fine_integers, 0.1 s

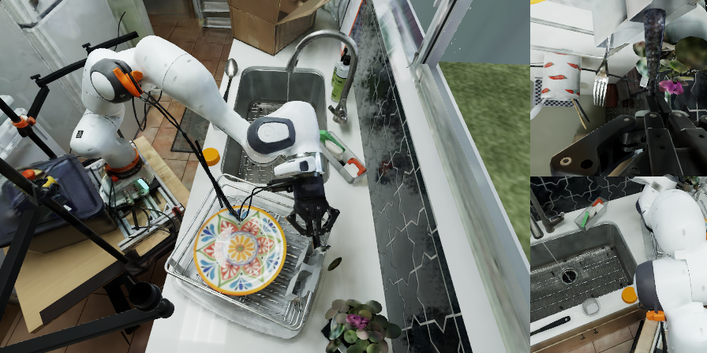R 783 235 223, 74 -47 -48, 53 85 -1, 5. Camera 889 0 849, -44 36 -82, 64 77 -1
78271,23533,22317,5717,20082,-3557,509

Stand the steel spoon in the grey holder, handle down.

77421,23672,19692,5649,20001,-3638,4
